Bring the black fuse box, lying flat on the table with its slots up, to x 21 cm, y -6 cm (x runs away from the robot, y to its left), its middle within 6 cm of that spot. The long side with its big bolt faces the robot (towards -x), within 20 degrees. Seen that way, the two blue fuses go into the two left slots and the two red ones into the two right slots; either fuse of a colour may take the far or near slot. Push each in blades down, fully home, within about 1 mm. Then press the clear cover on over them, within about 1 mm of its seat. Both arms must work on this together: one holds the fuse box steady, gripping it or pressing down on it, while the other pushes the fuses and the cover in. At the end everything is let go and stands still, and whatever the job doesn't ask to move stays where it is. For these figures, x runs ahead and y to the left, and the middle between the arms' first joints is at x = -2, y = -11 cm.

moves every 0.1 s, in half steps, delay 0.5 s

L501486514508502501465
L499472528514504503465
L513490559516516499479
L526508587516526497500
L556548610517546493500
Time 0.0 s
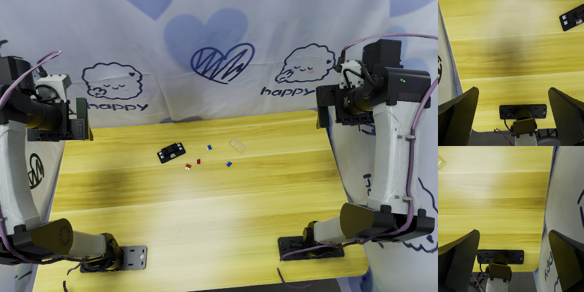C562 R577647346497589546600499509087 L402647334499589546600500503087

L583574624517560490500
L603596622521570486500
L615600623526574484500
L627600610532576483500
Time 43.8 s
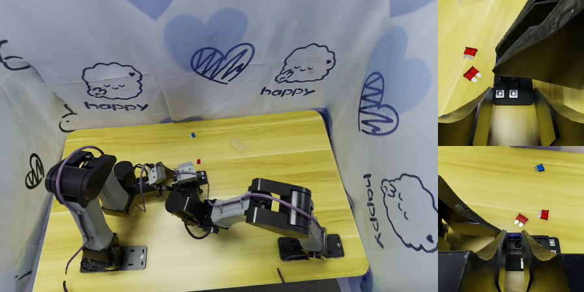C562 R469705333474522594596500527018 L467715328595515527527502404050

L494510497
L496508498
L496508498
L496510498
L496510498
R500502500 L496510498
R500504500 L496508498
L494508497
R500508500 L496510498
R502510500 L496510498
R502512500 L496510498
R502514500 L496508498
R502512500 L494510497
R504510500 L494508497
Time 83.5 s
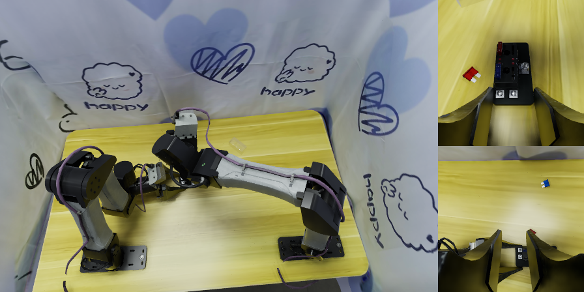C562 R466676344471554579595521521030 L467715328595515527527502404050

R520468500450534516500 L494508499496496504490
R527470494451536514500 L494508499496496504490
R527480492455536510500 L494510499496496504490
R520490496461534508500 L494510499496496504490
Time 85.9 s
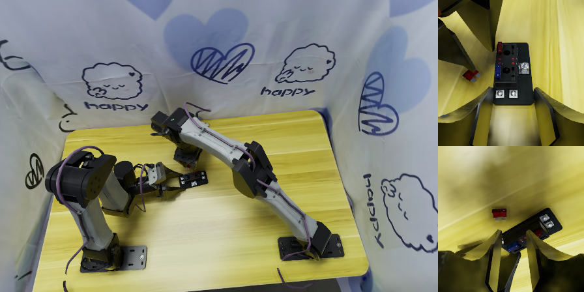C562 R473711342512599512593493463030 L467715328595515527527502404050

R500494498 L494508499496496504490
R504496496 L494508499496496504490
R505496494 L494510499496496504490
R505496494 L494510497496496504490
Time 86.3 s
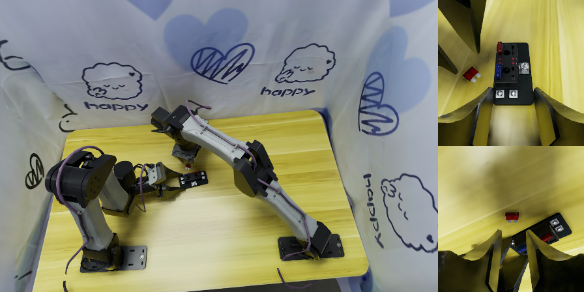C562 R470710346507599516593500462030 L467715328595515527527502404050

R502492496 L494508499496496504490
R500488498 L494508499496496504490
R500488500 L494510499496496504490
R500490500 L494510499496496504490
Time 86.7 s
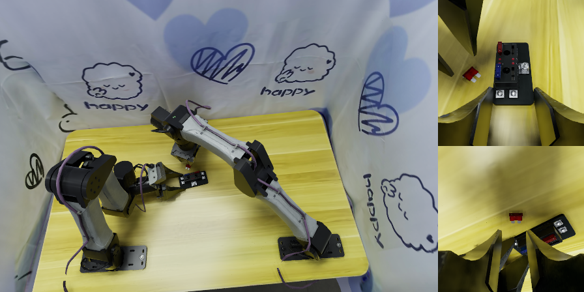C562 R470710346506599516593501462030 L467715328595515527527502404050

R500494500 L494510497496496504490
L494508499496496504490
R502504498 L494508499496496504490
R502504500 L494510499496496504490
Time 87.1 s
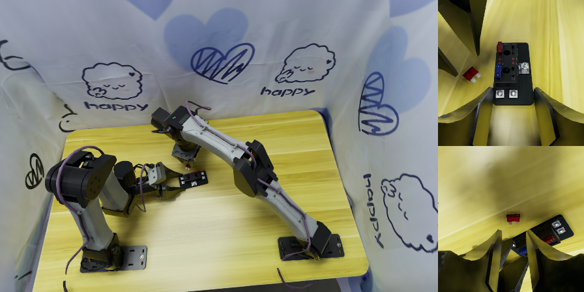C562 R470711346506599516593500462030 L467715328595515527527502404050

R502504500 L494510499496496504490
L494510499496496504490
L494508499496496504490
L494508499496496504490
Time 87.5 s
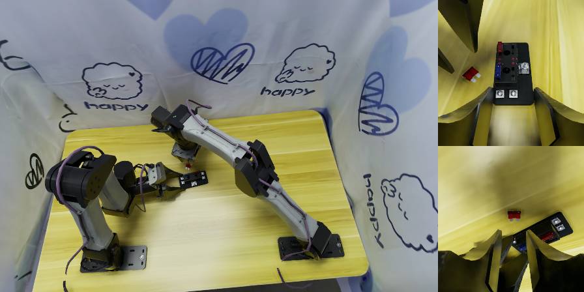C562 R470709346505599516593501462030 L467715328595515527527502404050

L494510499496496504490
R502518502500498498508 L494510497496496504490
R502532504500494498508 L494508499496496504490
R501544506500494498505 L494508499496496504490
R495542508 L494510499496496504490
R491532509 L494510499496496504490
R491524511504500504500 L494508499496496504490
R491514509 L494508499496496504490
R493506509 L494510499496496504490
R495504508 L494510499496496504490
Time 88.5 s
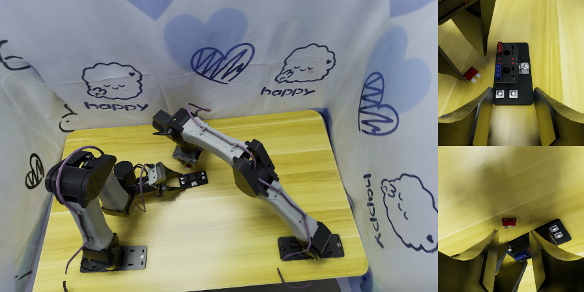C562 R472714345508599515594498465038 L467715328595515527527502404050

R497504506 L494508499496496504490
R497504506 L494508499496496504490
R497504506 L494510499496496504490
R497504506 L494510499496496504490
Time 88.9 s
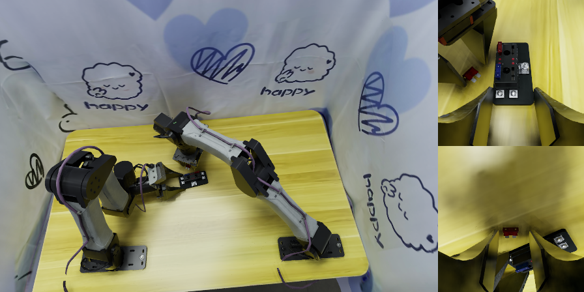C562 R471718345507599515594499465038 L467715328595515527527502404050

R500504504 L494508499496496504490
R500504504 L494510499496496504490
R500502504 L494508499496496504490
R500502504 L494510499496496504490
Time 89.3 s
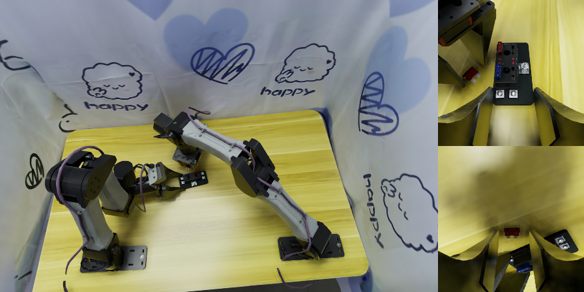C562 R471718346507599516594499465038 L467715328595515527527502404050

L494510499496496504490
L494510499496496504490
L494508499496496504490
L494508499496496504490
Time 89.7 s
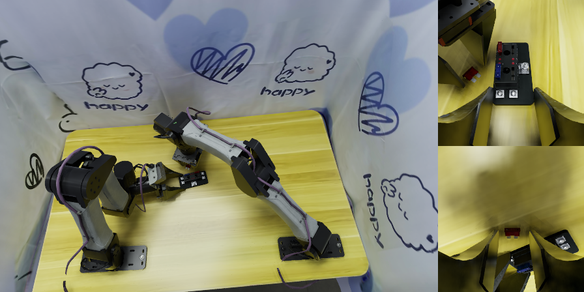C562 R471718346506599516594500465038 L467715328595515527527502404050

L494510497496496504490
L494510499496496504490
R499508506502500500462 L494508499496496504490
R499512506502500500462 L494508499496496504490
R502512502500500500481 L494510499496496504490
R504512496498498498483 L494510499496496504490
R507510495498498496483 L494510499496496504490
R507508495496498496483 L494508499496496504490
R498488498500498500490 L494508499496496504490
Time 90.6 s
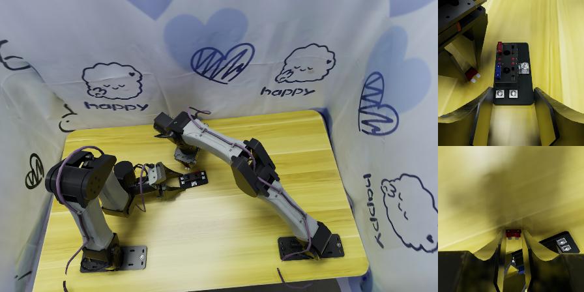C562 R470718347505598517594501465019 L467715328595515527527502404050

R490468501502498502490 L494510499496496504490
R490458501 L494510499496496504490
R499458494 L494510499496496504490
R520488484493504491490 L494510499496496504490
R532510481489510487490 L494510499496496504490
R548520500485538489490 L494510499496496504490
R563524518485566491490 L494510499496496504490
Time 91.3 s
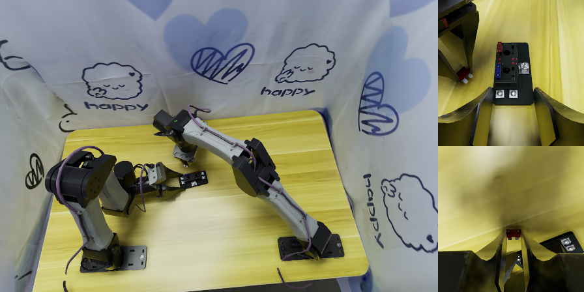C562 R468714349501598520593506465018 L467715328595515527527502404050

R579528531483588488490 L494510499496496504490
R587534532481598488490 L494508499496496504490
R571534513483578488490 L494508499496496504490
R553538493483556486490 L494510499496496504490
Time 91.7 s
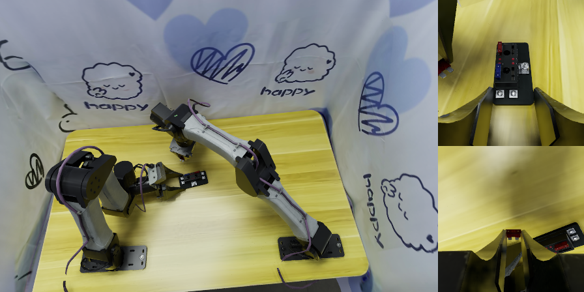C562 R467709351498597522592510463018 L467715328595515527527502404050

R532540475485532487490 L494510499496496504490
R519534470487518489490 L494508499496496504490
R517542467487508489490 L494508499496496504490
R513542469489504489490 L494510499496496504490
